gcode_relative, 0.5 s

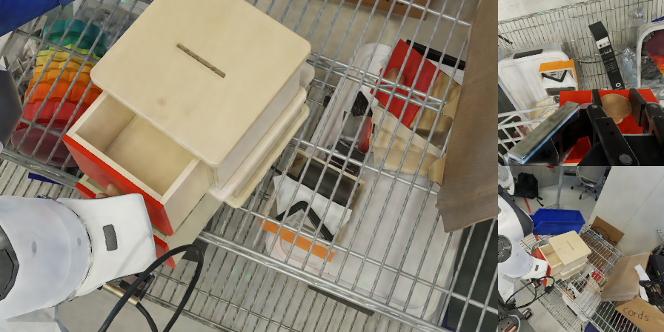R 471 -12 52, 32 2 -95, 12 99 6, 33. Camera 328 -244 888, 32 16 -93, 46 -89 0

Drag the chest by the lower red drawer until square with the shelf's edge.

G91 G1 X-5.1 Y-15.8 Z0.0 A-0.1 B0.1 C5.4 S0.0
